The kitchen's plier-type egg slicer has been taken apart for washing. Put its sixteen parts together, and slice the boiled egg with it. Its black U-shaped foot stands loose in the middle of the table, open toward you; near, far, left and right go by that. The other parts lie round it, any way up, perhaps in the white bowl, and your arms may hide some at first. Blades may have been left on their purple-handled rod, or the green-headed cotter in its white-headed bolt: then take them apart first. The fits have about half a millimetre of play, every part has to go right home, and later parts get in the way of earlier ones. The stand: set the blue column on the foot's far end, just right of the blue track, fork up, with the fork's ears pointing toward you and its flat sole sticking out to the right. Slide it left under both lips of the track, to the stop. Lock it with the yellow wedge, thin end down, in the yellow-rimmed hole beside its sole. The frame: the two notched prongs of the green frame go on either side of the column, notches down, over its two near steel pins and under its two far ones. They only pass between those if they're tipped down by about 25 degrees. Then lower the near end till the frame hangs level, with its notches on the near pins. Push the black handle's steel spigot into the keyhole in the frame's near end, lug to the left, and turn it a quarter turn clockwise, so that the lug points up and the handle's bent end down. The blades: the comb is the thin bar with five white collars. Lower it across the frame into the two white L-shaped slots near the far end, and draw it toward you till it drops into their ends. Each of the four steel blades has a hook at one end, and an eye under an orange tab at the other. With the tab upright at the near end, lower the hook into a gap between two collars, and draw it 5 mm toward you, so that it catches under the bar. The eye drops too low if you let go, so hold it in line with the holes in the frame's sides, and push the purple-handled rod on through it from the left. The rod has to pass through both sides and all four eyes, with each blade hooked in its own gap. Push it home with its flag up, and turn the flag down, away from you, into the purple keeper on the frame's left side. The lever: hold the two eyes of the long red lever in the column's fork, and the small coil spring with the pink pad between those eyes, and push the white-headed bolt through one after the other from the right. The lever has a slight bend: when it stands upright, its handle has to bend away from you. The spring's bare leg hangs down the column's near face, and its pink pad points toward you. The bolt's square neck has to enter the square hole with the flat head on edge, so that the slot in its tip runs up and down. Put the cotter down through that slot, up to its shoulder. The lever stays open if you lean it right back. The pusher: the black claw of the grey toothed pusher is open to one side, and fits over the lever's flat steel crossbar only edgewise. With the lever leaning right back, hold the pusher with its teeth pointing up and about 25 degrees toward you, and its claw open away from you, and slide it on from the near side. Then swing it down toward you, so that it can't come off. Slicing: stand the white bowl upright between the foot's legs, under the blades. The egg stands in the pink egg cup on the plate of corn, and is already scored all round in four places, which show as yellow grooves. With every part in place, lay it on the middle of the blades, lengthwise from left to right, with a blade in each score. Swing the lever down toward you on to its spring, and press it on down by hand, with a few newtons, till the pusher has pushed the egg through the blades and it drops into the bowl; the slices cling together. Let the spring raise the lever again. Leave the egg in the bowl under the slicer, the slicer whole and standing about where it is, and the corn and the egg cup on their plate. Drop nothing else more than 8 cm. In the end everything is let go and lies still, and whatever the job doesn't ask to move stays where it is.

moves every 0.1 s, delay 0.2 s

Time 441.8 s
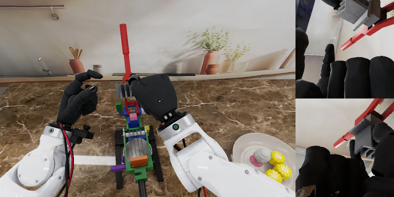C546 R494579337437552558507578438035e588582240 L468570332567426505501508600035e408591221

R501507496512500502490
R501507497511501502490
R501508498511501502490
R501508498512501502490
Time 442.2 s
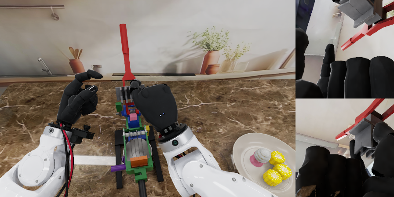C546 R494581335436540566505588452035e585585238 L468570332567426505501508600035e408591221

R501507498510501501490
R501508499510500501490
R501508499513500502490
R501508499510501502490
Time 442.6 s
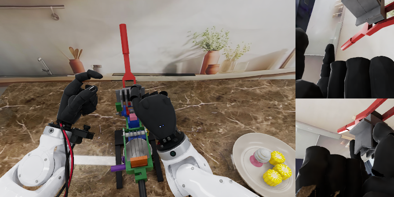C546 R494583334435527571503594467035e581588237 L468570332567426505501508600035e408591221

R501508500510501502490
R502508500512501502490
R502508500510501501490
R501505501505501500490
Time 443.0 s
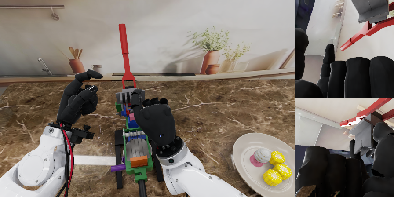C546 R494586333434512575500599484035e574591238 L468570332567426505501508600035e408591221

R501502502
hold
hold
hold
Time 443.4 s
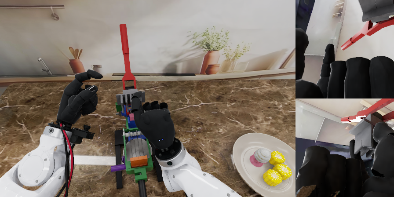C546 R494587333435507576499600491035e570591238 L468570332567426505501508600035e408591221

hold
R501500500499500500514
R501500500499500500509
R500500500500500500506
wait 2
